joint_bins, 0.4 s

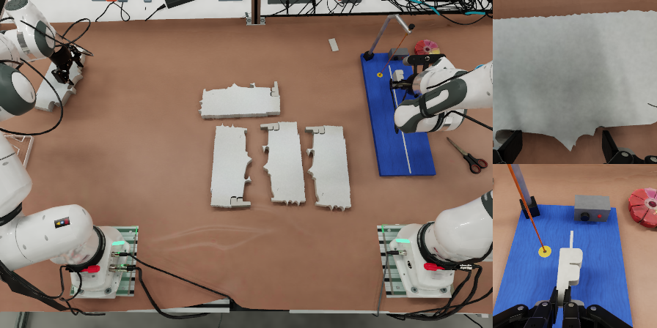R joints -3 25 0 -145 -5 204 0, 586 -544 71, 57 0 -82, 1 -100 1, 10. L joints 19 51 -3 -81 5 131 -62, 692 742 24, -1 5 -100, 97 -26 -2, 88. Camera -64 18 1047, 33 2 -94, -1 -100 -2

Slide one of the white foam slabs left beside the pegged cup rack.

131 129 124 129 124 129 132 0 131 138 130 149 125 119 120 255
